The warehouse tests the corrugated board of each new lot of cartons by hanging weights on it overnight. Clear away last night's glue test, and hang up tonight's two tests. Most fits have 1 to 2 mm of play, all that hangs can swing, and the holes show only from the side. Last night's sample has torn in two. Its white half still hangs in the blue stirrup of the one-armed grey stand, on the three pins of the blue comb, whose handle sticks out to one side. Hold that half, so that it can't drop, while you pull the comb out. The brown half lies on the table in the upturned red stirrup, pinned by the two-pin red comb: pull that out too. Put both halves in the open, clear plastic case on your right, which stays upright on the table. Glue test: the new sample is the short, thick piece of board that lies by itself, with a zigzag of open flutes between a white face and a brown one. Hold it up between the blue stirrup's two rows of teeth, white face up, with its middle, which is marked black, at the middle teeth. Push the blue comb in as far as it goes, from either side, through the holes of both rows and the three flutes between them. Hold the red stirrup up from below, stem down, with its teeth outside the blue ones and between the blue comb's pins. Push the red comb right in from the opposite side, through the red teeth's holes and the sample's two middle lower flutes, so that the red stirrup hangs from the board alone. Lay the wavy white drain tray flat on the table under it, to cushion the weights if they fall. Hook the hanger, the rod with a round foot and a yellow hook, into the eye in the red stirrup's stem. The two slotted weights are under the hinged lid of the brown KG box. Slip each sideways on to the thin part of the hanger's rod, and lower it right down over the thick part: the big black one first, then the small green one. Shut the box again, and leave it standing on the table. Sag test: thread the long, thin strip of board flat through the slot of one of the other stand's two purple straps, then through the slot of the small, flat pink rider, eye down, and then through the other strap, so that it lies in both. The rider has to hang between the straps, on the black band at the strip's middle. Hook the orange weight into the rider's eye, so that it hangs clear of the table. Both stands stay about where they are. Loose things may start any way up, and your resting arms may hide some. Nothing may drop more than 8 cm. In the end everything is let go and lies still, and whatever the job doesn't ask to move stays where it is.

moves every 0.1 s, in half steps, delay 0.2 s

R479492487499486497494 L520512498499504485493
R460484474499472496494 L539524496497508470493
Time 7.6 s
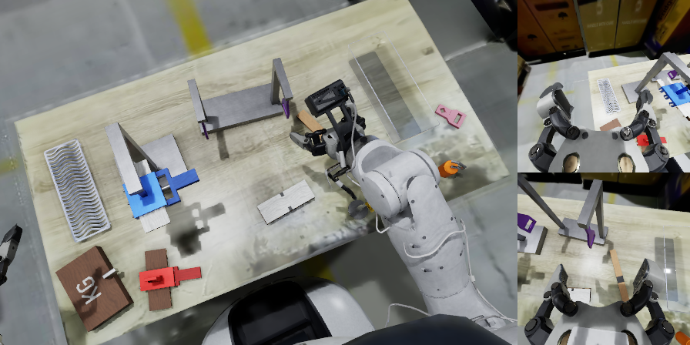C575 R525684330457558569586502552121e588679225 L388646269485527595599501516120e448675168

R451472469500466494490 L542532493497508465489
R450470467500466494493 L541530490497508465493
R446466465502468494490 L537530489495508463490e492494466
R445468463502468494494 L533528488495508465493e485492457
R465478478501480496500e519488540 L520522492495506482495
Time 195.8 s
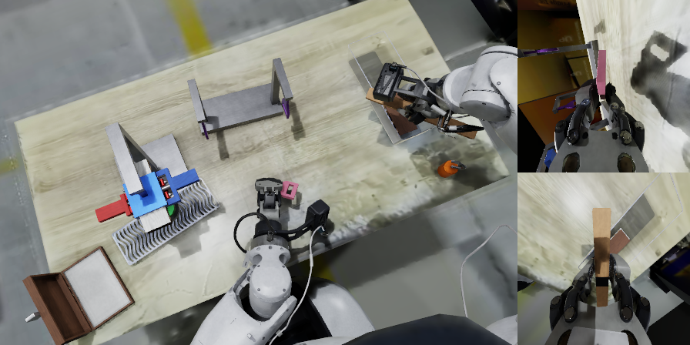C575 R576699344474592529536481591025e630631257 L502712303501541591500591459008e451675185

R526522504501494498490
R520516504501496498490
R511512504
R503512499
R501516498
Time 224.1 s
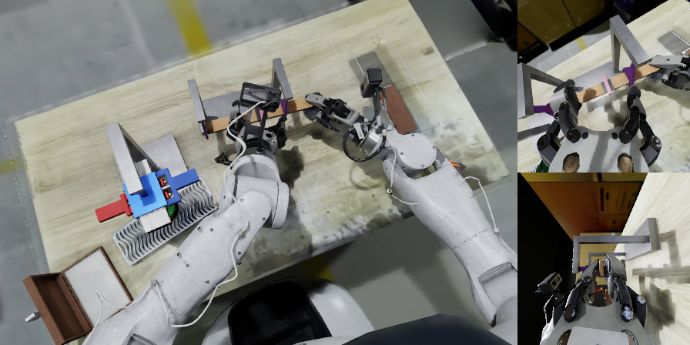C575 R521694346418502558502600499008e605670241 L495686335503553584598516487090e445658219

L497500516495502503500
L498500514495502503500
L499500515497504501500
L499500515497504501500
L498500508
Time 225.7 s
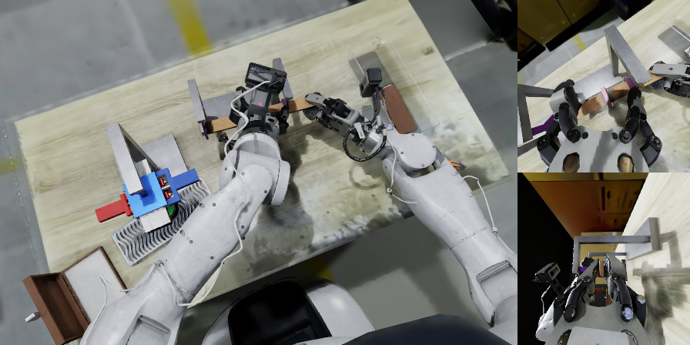C575 R521694346418501557501600500008e604670241 L497687340505558581597517482090e448654224

R489500496
R488500498
R488500498
R489500496
R492500498
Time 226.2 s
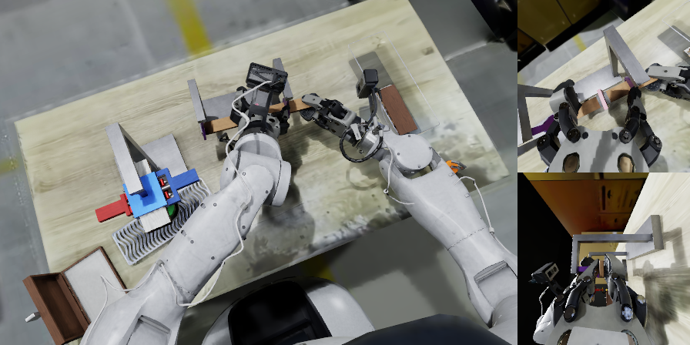C575 R519694346418500557500600500008e603671241 L498686340505558582597517482090e448654224

hold
hold
hold
R494500498
R491500497
R491500497
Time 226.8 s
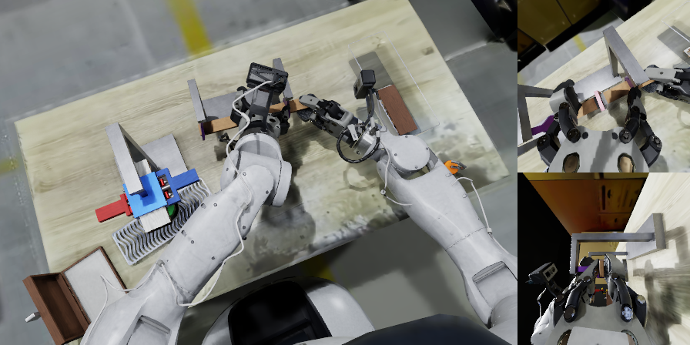C575 R518694345418500557500600500008e603671241 L498686340505558582597517482090e448654224

R491500497
R494500498
hold
hold
hold
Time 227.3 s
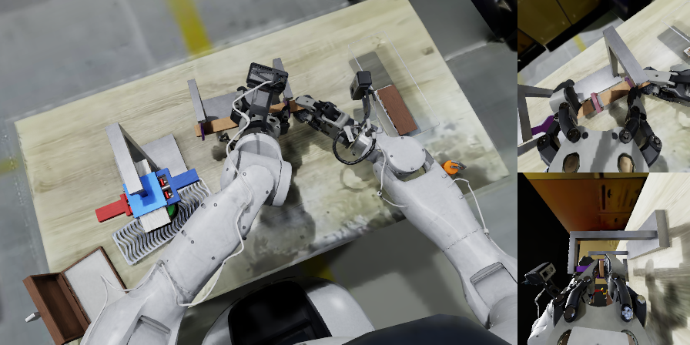C575 R516694345418500557500600500008e602671241 L498686340505558582597517482090e448654224

R494500500
R488500498
R489500496
R494500498
hold
hold
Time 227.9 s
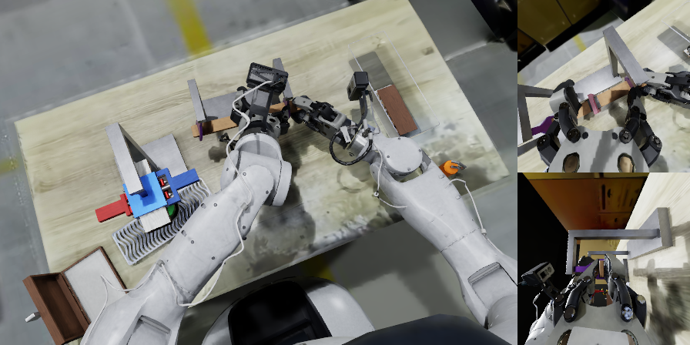C575 R514694344418500557500600499008e601672241 L498686340505558582597517482090e448654224

hold
L495494490
L490488480
L487492481
L492494485
L497494484
L497494484
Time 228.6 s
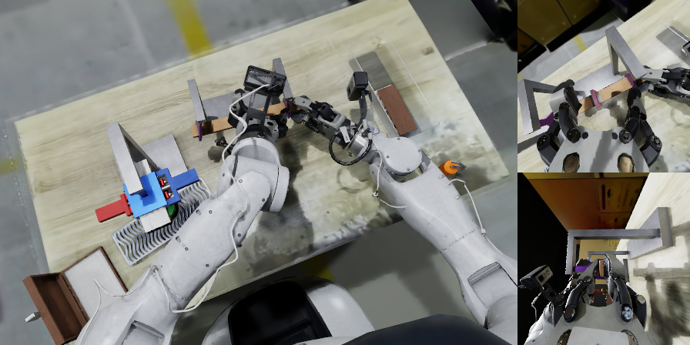C575 R514694344418500557500600500008e601672241 L497684337505557582597517482090e445654223

L496494486
L496494488
R500500500501500498493 L496494488
L496496488
L496500492
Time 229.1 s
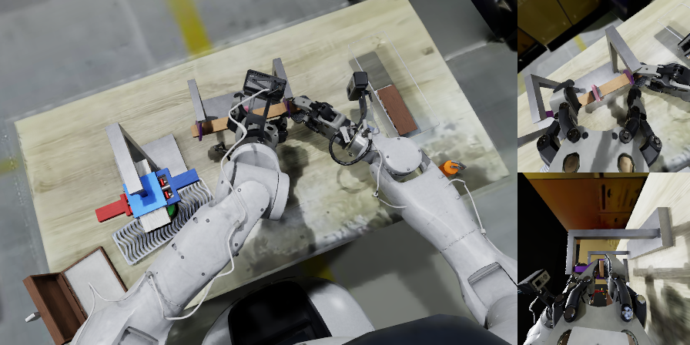C575 R514694344418501557501600500008e601672241 L497681334505557582597517482090e443655222

L497504497
L496504499
L496504499
L496504499
L496504499
L496504499
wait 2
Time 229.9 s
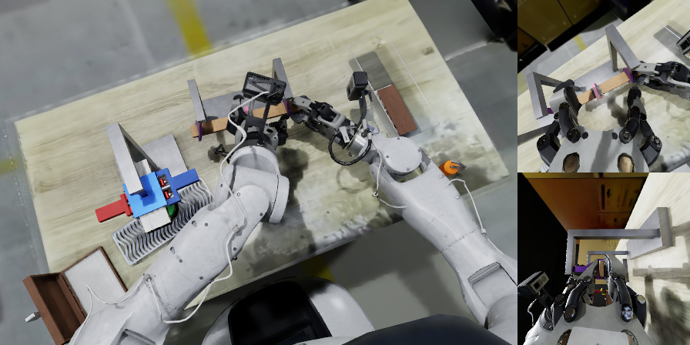C575 R514694344418501557501600500008e601672241 L496681333505557582597517482090e441654222

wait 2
L476468490494504513500
L450436479487510525500
L436430490492514525500
L432454495493512521500
L434474495492510518500
L437484488491508516500
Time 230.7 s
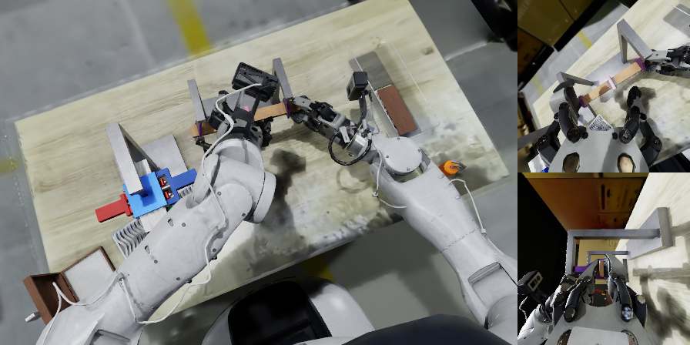C575 R514694344418501557501600500008e601672241 L485673329501565576591531472090e433648223

L433496480487508515500
L435502479486506512500
L436510496489506513505
L438520509493508515505e466472495
L441526512496506513500e470472496
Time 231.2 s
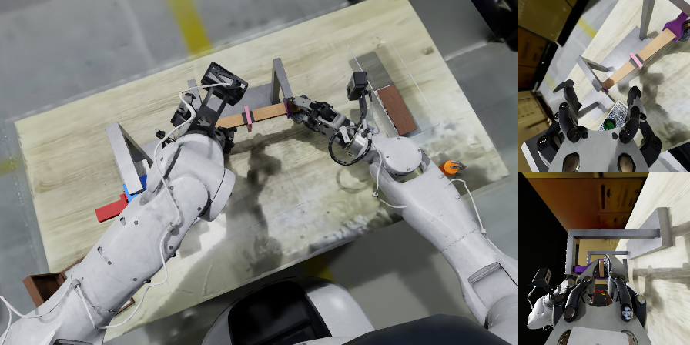C575 R514694344418501557501600500008e601672241 L469673325497573568584539462091e423643222

L461516508499504510500
L473514510499504508500
L475514513500504506500
L470516513500502506500
L475512511500502506500
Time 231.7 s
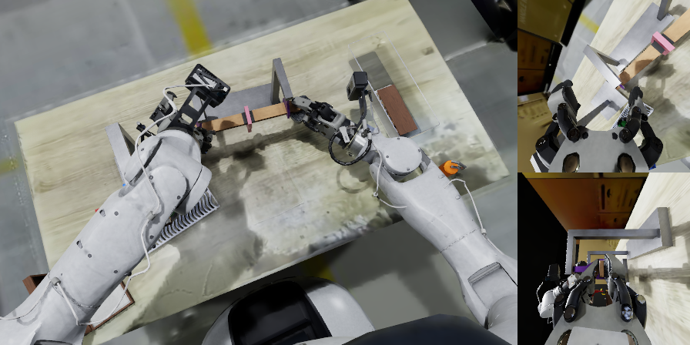C575 R514694344418501557501600500008e601672241 L459678327494574567578545457094e419639221

L482510509
L485506508501502504500
L485506508
L487506508499502504500
L487506508
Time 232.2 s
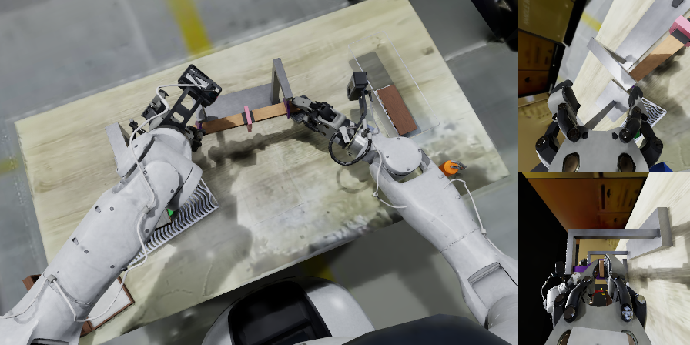C575 R514694344418501557501600500008e601672241 L455681329492574567576548456094e418639220

L489504507501502503500
L496502505
hold
hold
hold
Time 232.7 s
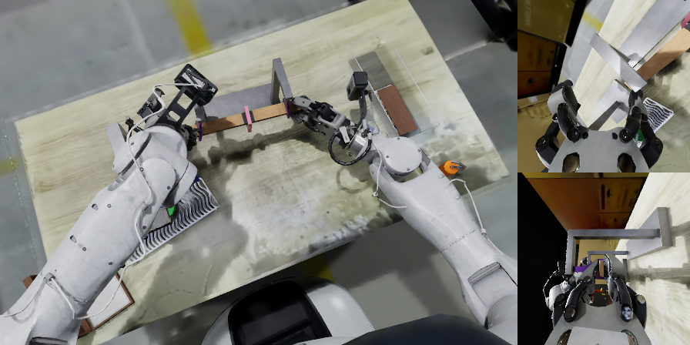C575 R514694344418501557501600500008e601672241 L453682330491574567574550455094e418639221

hold
L506500502
L511500504
L514500502499502502500
L511498504
L511498504
L511498504
L512500502
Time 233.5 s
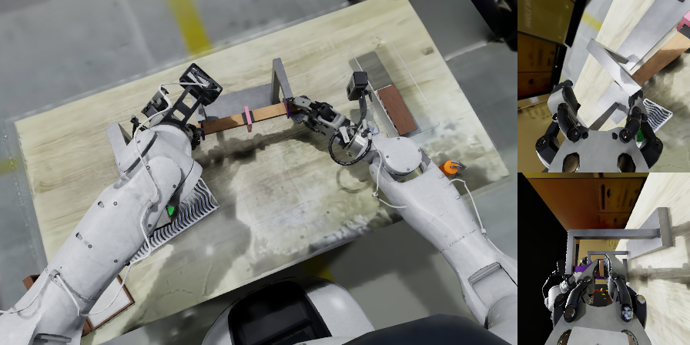C575 R514694344418501557501600500008e601672241 L455682331491574567573550454094e419639222

L508498502
hold
hold
hold
hold
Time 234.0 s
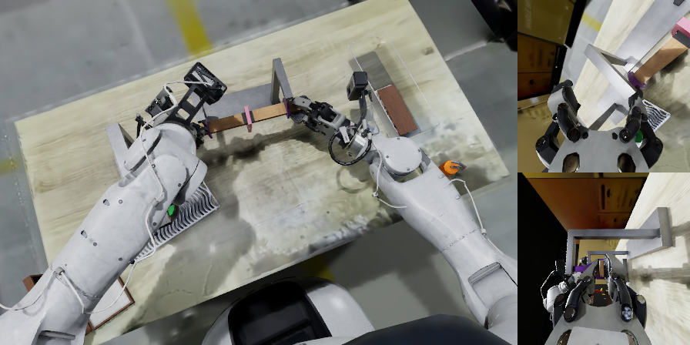C575 R514694344418501557501600500008e601672241 L457682332491574567573550454094e419638222

R500500500501500498520 L497486484
R502500501501500498520 L493472470
R502500501500500500516 L497452465502498494500
L505438466502496488500
R503504499 L506444475502496488500
R516504489 L503442478503494484500
R530504478 L502436475505492478500
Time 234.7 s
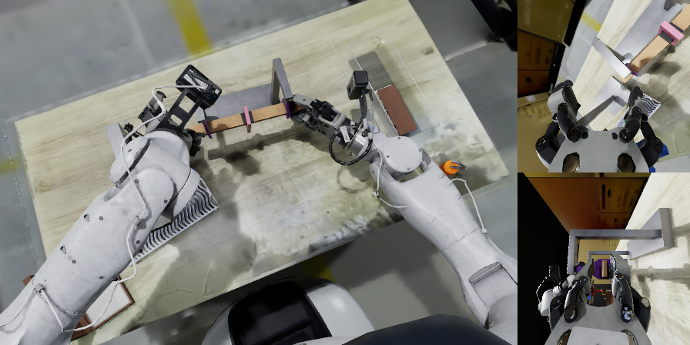C575 R514693344418501557501600501027e603671240 L457671324494574567577546456094e414637218

R536506474 L502428475506490477500e469474486
R541508471500500494500 L494434468504490474494e463470477
R546510469501502490500 L482432465504490474494
R539508477501504492500 L484450472502492480500
R540512475502506488500 L478462465503492478500
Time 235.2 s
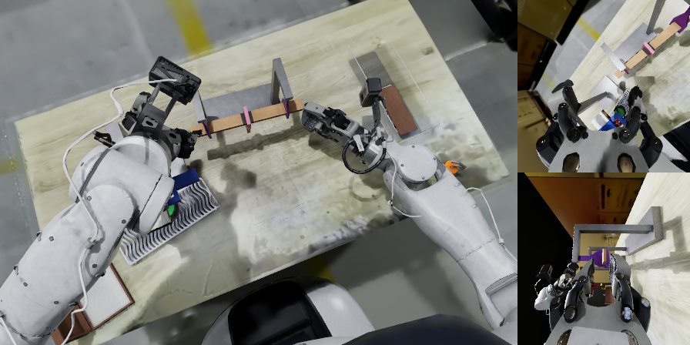C575 R523693338418502557504600502027e609669235 L456655316504573569589529464089e407633213

R547512473504508482500 L467466453504490470500e455492437
R537512478501506485500 L467474466503492478500e461486447
R532510479501506485500e519488466 L463484465504492482495
R539510477504508480500e521484461 L461490453504492474495
R534510480503508484500 L459494459503492478500
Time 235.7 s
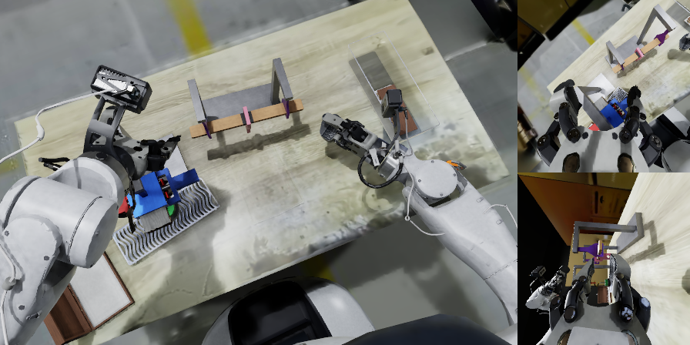C575 R532694333422510562516599504027e617664227 L450648307514569571595510471087e399632200

R532512481501506484506 L459500457503494478500
R536510480504508480506 L456504450502494473500
R533510482504508482500 L452510455501492479500
R532512481501508484500 L456514454502492480500
R535510482504508482500 L456516448504492476500
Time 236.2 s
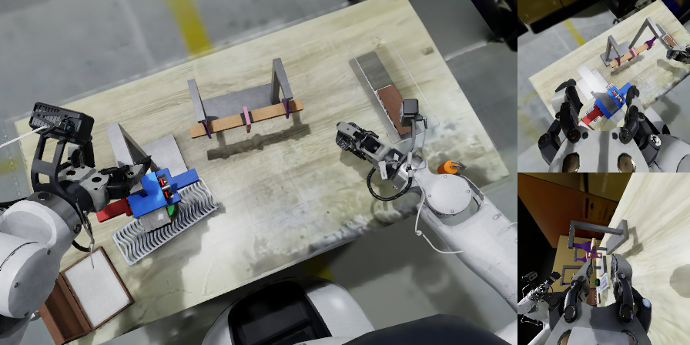C575 R540696328429519568531595506032e622659220 L439648296525563574597489477084e394632180

R531510483504506482500 L454520449503492478500
R531512483502508482505 L458524448503492478493
R535510484504508480505 L460528443504492476493
R530510485504506482500 L461532447501492479500
R532514487502508482500 L466534444501492479500
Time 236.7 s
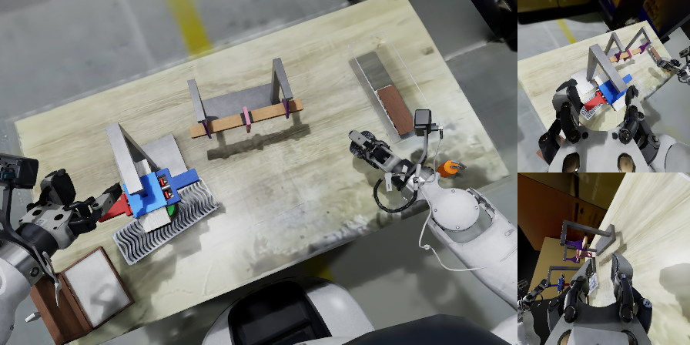C575 R548697325437527573546588507036e626654214 L429651284533552579593469482078e393623159

R534514486504508482500 L467534441504490476500e497340457
R530512487503508484500 L471538442501492479500e500336487
R532516485502508482500 L469542435497492482495
R534514486504508480500 L476542433501492479495
R533516488503508484500 L474540437501490479500
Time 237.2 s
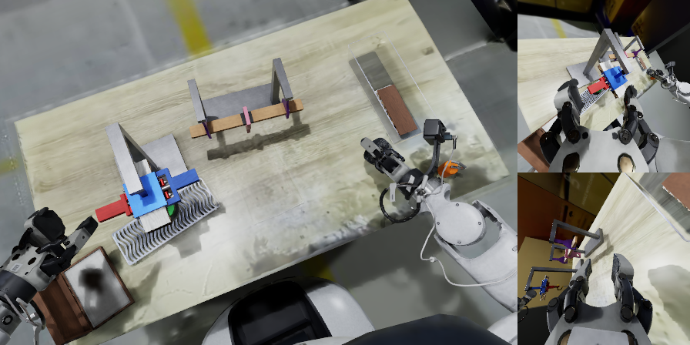C575 R556700322447533578560580507037e628650209 L422656272537540584586451485076e393596148

R534518486503508484506 L474536439501490479500
R539518485504510482506 L473530436501490477500
R537518485502510482500 L470528438501488479500
R537518483501508484500 L466528438499488479494
R540516481503508484500 L466528438499490479494
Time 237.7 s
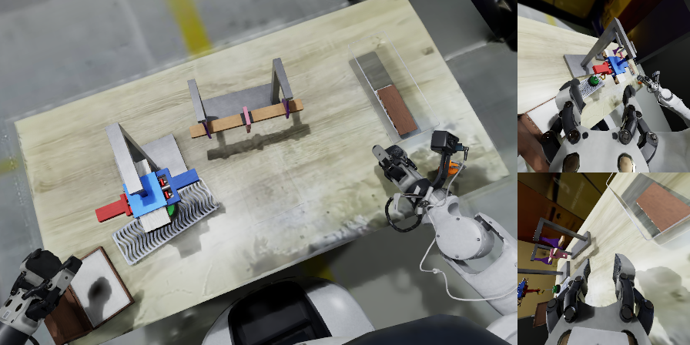C575 R564703319458538583572569505042e629647205 L416663256536529588575435491073e395584150

R542518480504508482500 L461530439499488479500
R544516476502508482505 L459528440499488479500e500514487
R546514475502510482505 L456530441499488477500e499520485
R544514476504510482500 L456526450499488479500
R545514473504510482500 L453530451499486477494
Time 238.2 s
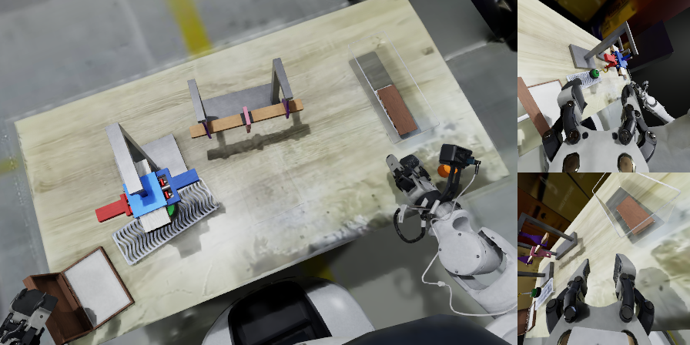C575 R574706314470540587582557502046e630643200 L406669241534521592560420496068e395585148

R549512468502510480500 L454534453497484478494
R531510476500506487500 L471520472501492485500
R525508483501504492500 L474506483504494487500e531560424
R539506477503508484505 L463516477508490475500e548604406
R554508465503510478505 L452532467509486465500e565638397
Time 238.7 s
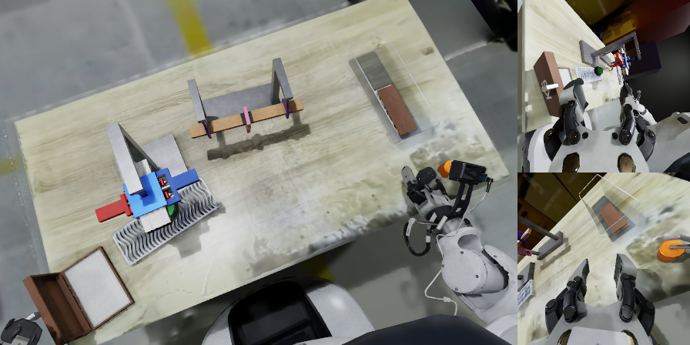C575 R583707309480540589589546499046e630639194 L398675232528520594549413504062e398593139

R538506473503508484500 L459534470511486466500e558632414
R542508476504510482500 L464552474515482454500e560660427
R550510474503512478500 L470566477519480443500e557674447
R555520474502512473505 L477578486523480436494e552682471
R552522481504512474505 L486582498528480435494e551682492
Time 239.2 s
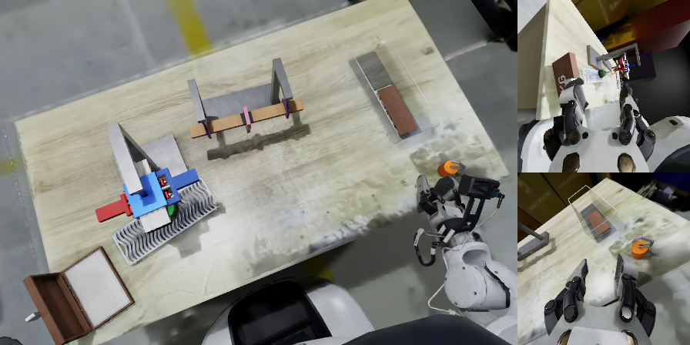C575 R594708303495538592595529493051e629636190 L387679223520517596537408509062e406607128

R531516489502508486500 L501564511524488451500e544648502
R524516497502506488500 L505554518521490461500e545626511
R527518502504508482500 L494538513515488473500
R529522501503508484500 L485528501509488480500
R515514501501504492500 L494518500504494489500e537548502
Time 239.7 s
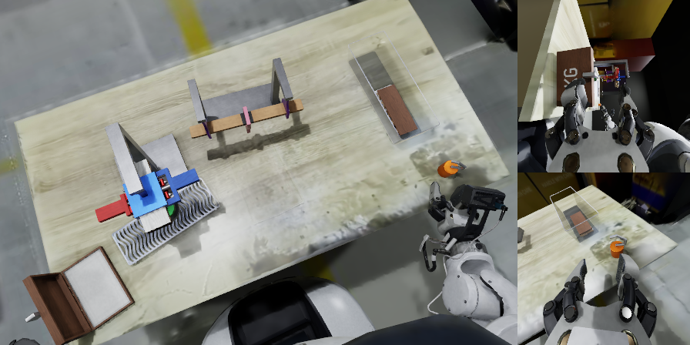C575 R603711301508535593598513487055e627638189 L385693222511497599502400497056e416633125

R514512502501504492506 L496516501505496491500e542550501
R513514504501504490506 L490512499508492490500
R515514505501504490500 L491514501505492491500
R513512504501504492500 L497514501503494491500
R513512504501504492500 L498514499503496491500e533538509
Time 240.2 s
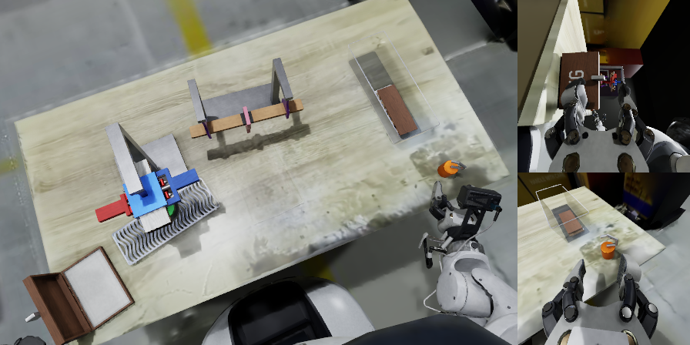C575 R606714302514532594598505483060e626642190 L383698222506493600493400493056e423645127

R511512504502504492500 L498514499505496491500e537542510
R511512504502504494500 L492508499507492492500
R508510501 L494504500504496495500
R504506499
R503504497
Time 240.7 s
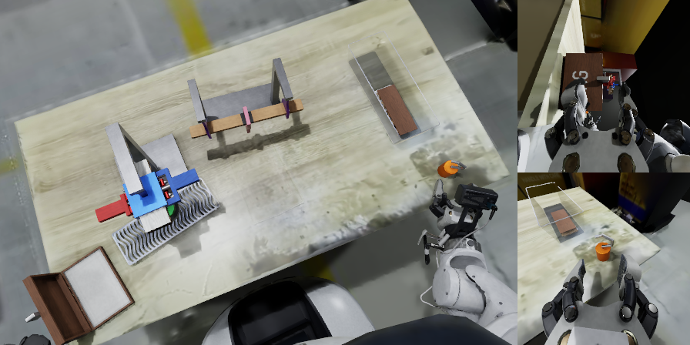C575 R608716304518530594598501481060e625645191 L383701221502490599486401490056e427650128

R503504497
R503504497
R503504497
R503504497
R503504497
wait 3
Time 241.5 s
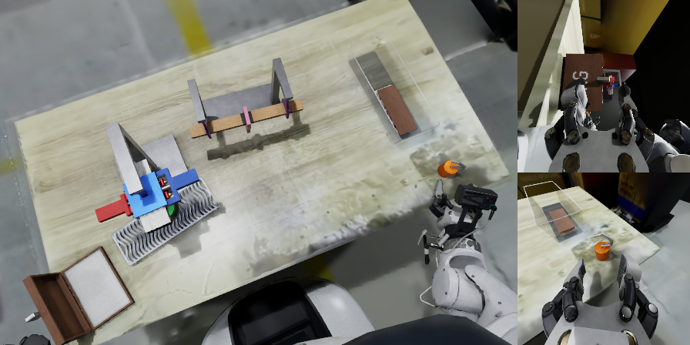C575 R608716304518531593598501481060e624646192 L383701221502489599486402490056e428651129

R505508523
R508518545500496500500
R505512535
R505508523 L502498520497500501500
R504508520 L503496535e511512506
R503508522 L506490538499502504500e512516508
R503508518 L498488531
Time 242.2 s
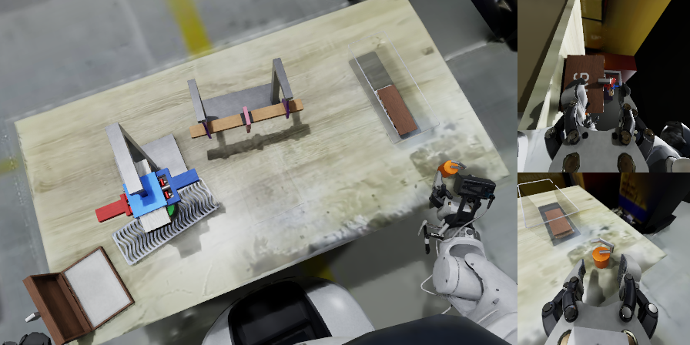C575 R610719311517530594598500482060e625649196 L384701225503492600486401492056e428651129

R502506513 L498490525
R499504508 L501496515
R499504508 L502498513
R501504509 L501498515
R501504511 L501496517
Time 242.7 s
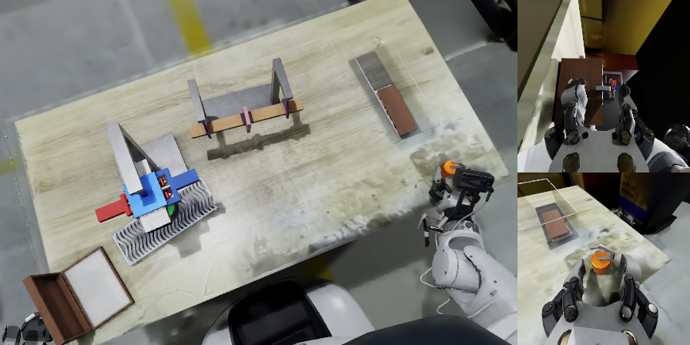C575 R611720314517530594598500482060e624650199 L383700230502491600487401491056e429653130

R501504511 L501496515499500502500e509510505
R501504511 L501498515e509510505
R500502506499498502460 L499494510501500503460
R499502502499498502460 L499496504499500502460
R502500501498500499460 L499498502500500500460
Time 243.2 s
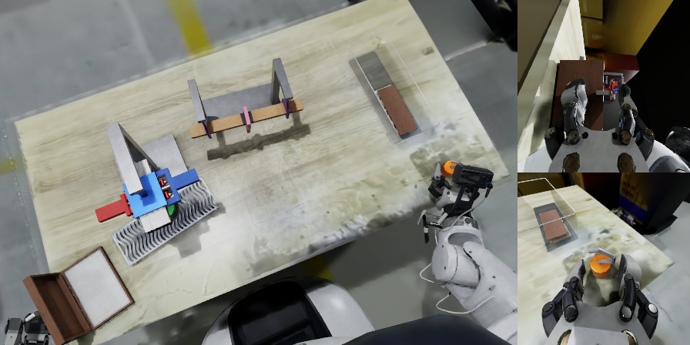C575 R611721316516530594598501483049e624651200 L384700233502491600488401492044e430655131

R502500501498500499460 L500500500500500500470
R500502500498500499460 L500498500500500500470
R501502498500500500460 L500498500500500500470
hold
hold
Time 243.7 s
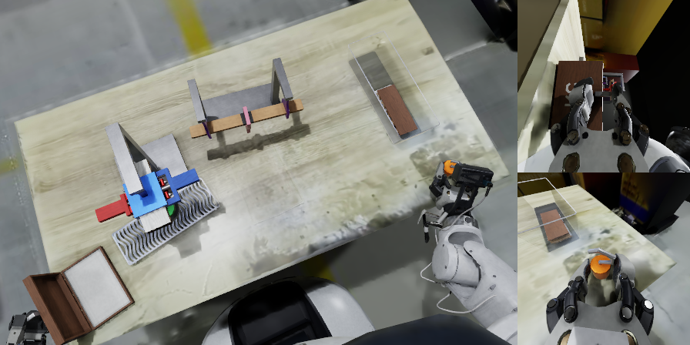C575 R611721316516530594598501483041e625650200 L384699233502492600488401492031e429654131

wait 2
R496472499 L507496504496500507490
R492444499499498502490 L516494509491502514490
R462440506503490503490 L522492511485502520490
R439456507505484504490 L523490512484502524490
R436470502504484506490 L522492511485500520490
R432476501504484506490 L522494511486500518490
R427480503503484505490 L523496512485502520490
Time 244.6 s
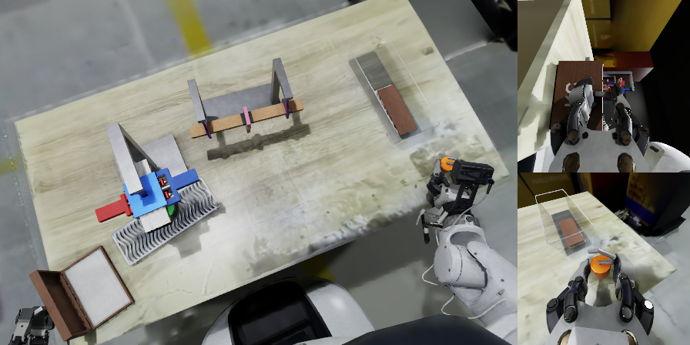C575 R602712316508530595599504490041e627647200 L388697236502504600505400503031e429649126

R425480505504484508490 L522496511485502520490
R424482507504484508490 L522496511485502520490
R422486506504482506490 L523498512484500522490
R422488506504482506490 L523500512485500520490
R424490509502484507490e491522516 L523500512485502520490
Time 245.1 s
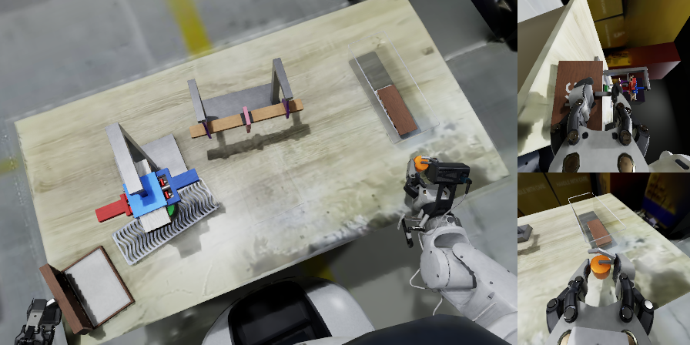C575 R584710316494529596600509504041e628648202 L393696240500518598523404517031e430644121

R421494510502484507490 L523502514484502522490
R425492511504486508490 L523502514485502520490
R427496512502488507490 L521504513485500520490
R424496513503488505490 L521506513484500522490
R426494514504488506490 L522506511487500521490
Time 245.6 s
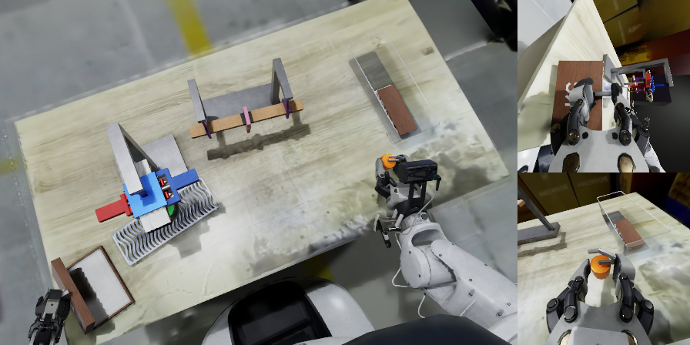C575 R566710317480528594598514516041e625653207 L398697244496531595541414530031e430642119

R427496512504488508490 L522508511487502521490
R425494511502488507490 L521510513485502520490
R427492512503490505490 L521510513485500520490
R427490512504490506490 L521512513485500520490
R425492511504490508490 L521512513485500520490
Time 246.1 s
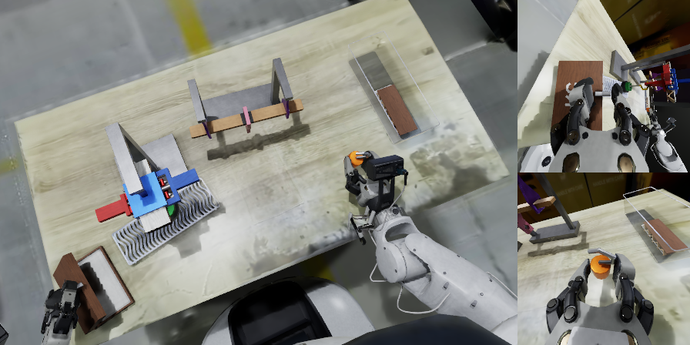C575 R548710319470525592595518527041e620660213 L403699247489542590556428541031e429641119

R427490510503490505490e465532512 L519514513485502520490
R427490510503490505490e462532513 L519514513485502520490
R427492510503490505490 L519516513484502522490
R427496510503490505490 L519516513485500520490
R426498514503490505490 L517518512485500520490
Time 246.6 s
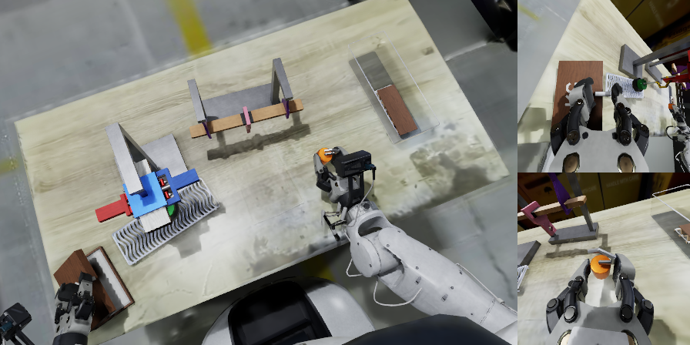C575 R530710320461523589591521535041e612668217 L407702250480551583569447549031e427643123

R425500515501490504490 L517518512485502520490
R429500517501490504490 L517518512485502520490
R431502519501492504490 L515520511485502520490
R429506523501492504490e446524522 L515522511485502520490
R434504522501492504490 L515522511487502521490
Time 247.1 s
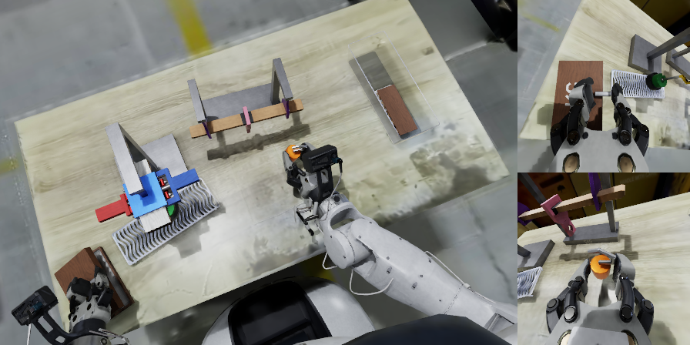C575 R512712323453522585587524542041e602674223 L411707252469558576577468556031e423647129

R444504530499494504490 L513522511487502521490
R451502532 L512522508486502518490e507530530
R458498531501496503490 L510520508488500517490e513530525
R468498521 L508514507492500512490
R482496523 L506512506494500506490
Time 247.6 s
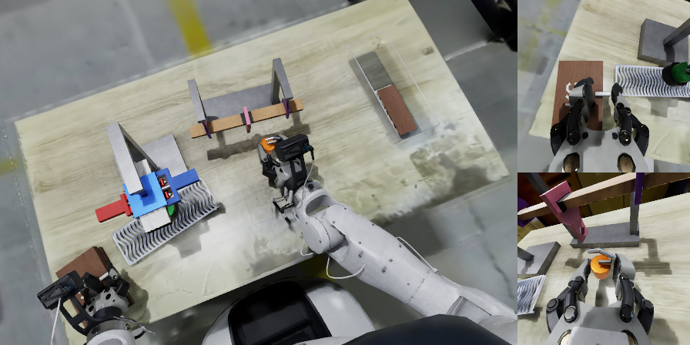C575 R498715329447522582584526547041e591678229 L413712254458560568581490558031e422653135

R488494523 L504508506496502505490e520518504
R492492525 L505506504496502505490e528520499
R493492521 L504506501
R496492520 L501506503497500503490
R496492518 L501506503
